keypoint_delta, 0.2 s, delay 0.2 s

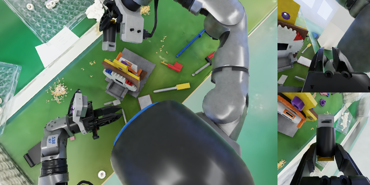R -81 522 269, -58 78 -24, -77 -62 -13, 33. L -57 583 58, 96 -1 29, 23 -57 -79, 18. Camera 765, 0 98 19, 100 0 0

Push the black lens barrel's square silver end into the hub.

R518529531502496500549544520 L513485509502561466505542467
